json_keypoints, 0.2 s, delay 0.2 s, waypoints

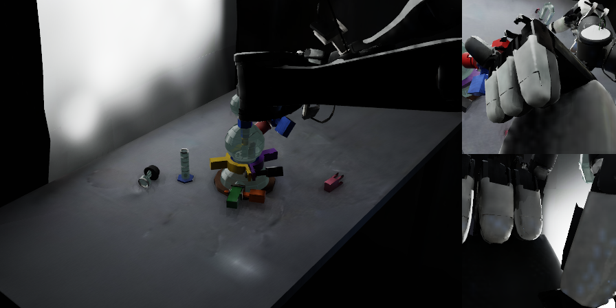R 608 -233 45, 71 47 -52, -57 82 -3, 28, tips 43 101 69, 46 46 74, 27 74 5, 40 74 -9, 51 73 -27. L 392 31 248, 58 58 -58, 42 -82 -40, 30, tips 36 -101 69, 35 -45 71, 12 -75 5, 24 -76 -10, 38 -77 -26. Camera -248 942 737, 56 -66 -51, -76 -65 0
{"right": {"points": [523.3, -289.9, 108.2, 622.1, -252.9, 46.1, 594.5, -213.2, 44.6], "thumb": [43.2, 100.7, 68.5], "index": [45.6, 46.2, 73.6], "middle": [26.9, 74.4, 4.5], "ring": [40.3, 74.3, -8.8], "little": [51.3, 72.9, -27.1]}, "left": {"points": [322.4, -38.3, 317.2, 402.2, 10.7, 238.2, 381.4, 51.3, 257.8], "thumb": [35.5, -100.7, 69.1], "index": [35.0, -45.0, 70.9], "middle": [12.3, -74.6, 4.9], "ring": [24.2, -76.4, -9.7], "little": [38.0, -77.5, -25.8]}}

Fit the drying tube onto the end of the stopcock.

{"right": {"points": [545.4, -281.2, 103.6, 647.0, -245.8, 43.9, 616.5, -201.3, 42.8], "thumb": [43.2, 100.6, 68.5], "index": [45.6, 46.8, 73.4], "ring": [40.3, 74.3, -8.9]}, "left": {"points": [322.3, -37.9, 318.3, 403.1, 8.9, 238.2, 380.6, 53.7, 260.3], "thumb": [35.7, -99.7, 68.9], "index": [35.0, -46.0, 70.5], "little": [37.9, -77.4, -25.9]}}
